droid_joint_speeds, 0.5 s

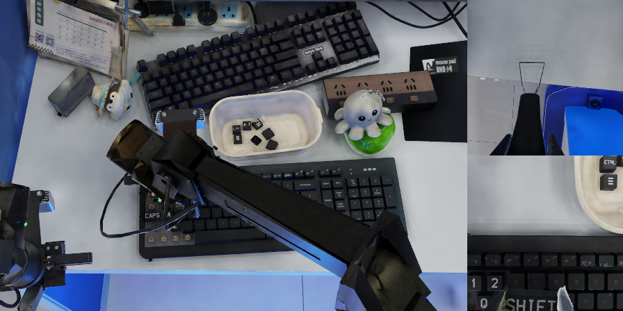R joints 55 137 126 -63 21 50, 348 95 76, 40 -1 -92, 4 -100 2, 35. L joints -1 63 43 -57 -2 -5, 205 302 85, 18 2 -98, 7 -100 -1, 24. Camera 4 4 878, 43 3 -90, 0 -100 -3

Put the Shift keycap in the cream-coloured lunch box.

[-0.33, -0.02, 0.04, -0.02, -0.16, -0.31, 0.66, 0.00, 0.00, 0.00, 0.00, 0.00, 0.00, 1.00]
